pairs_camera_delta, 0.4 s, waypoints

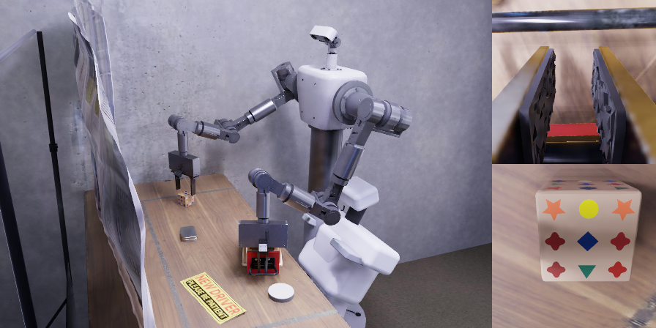R -284 120 2126, 0 94 34, -77 -22 61, 94. L 57 367 1559, -1 98 17, -100 -1 1, 16. Camera 924, 0 -94 -34

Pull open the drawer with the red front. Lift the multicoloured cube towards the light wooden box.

R: position x=-2 y=+25 z=+19 rotation rx=+0.3 ry=+0.0 rz=-0.3 grip=-6 | L: position x=+2 y=+6 z=-16 rotation rx=+0.0 ry=+0.1 rz=+0.1 grip=-1
